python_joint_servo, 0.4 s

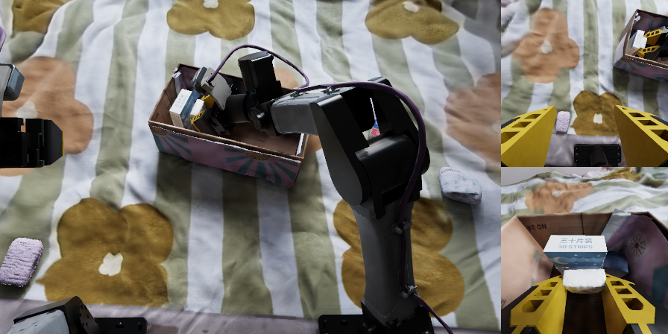R joints 25 130 79 12 -41 -26, 447 77 74, 25 84 -48, 95 -31 -3, 40. L joints 16 67 73 -70 8 14, 255 302 261, 47 0 -88, 0 -100 1, 74. Camera -6 -9 704, 45 -4 -89, -1 -100 3
right.servo_j([0.433, 2.273, 1.376, 0.207, -0.714, -0.457])
right.gripper.move(0.040)
left.servo_j([0.285, 1.162, 1.282, -1.218, 0.136, 0.247])
left.gripper.move(0.074)

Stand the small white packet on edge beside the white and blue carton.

right.servo_j([0.433, 2.273, 1.375, 0.207, -0.714, -0.454])
right.gripper.move(0.057)
left.gripper.move(0.073)
